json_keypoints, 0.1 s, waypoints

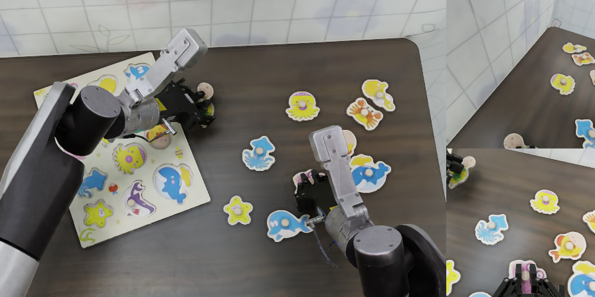R 418 -141 39, 67 15 -73, 24 -97 2, 11. L 567 27 50, 38 -61 -70, -85 -53 0, 11. Camera 163 23 978, 32 -3 -95, -8 -100 0
{"right": {"points": [338.1, -159.9, 126.5, 414.6, -126.3, 39.0, 422.1, -156.4, 39.5]}, "left": {"points": [522.0, 100.2, 133.5, 554.2, 19.0, 49.7, 580.6, 35.6, 49.6]}}

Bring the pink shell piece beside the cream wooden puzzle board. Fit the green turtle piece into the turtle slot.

{"right": {"points": [429.5, -28.8, 131.5, 512.9, -10.7, 46.6, 514.8, -30.7, 46.6]}, "left": {"points": [524.0, 250.7, 132.6, 544.9, 167.3, 48.3, 564.1, 174.6, 48.3]}}
